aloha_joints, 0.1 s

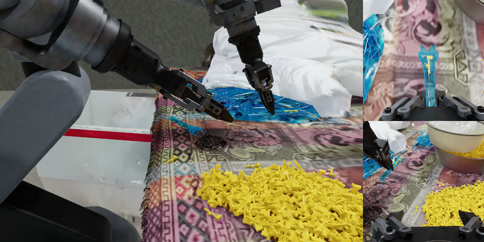R joints -116 71 72 136 24 -33 -37, 304 -332 152, 79 21 -57, 26 -96 2, 90. L joints -9 -83 60 -85 -137 11 -74, 496 -152 78, 37 -16 -92, -10 -99 14, 15. Camera 181 -737 301, 16 92 -37, 98 -18 0
[-0.161, -1.446, 1.045, -1.491, -2.388, 0.194, -1.296, 0.16, -2.025, 1.247, 1.248, 2.377, 0.426, -0.575, -0.644, 1.00]

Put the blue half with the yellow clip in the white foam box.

[-0.134, -1.386, 1.046, -1.701, -2.401, 0.048, -1.410, 0.00, -2.025, 1.247, 1.248, 2.377, 0.426, -0.575, -0.644, 1.00]
